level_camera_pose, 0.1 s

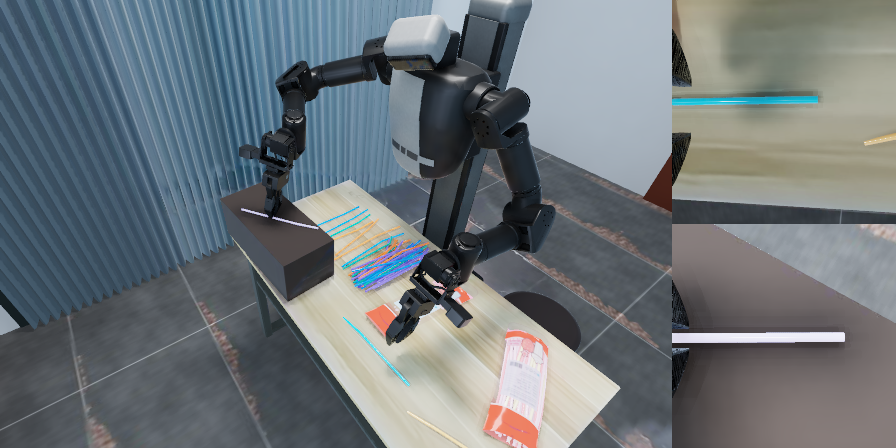R -213 816 1009, -17 98 -11, 37 17 92, 13. L 158 924 596, -39 89 -25, -72 -47 -51, 31. Camera 997, 0 65 76, 100 0 0
R447704502483598489537517592013 L540731399461589475428453449031

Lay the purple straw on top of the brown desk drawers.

R447704502483598489537517591021 L539731399461588475428453449032
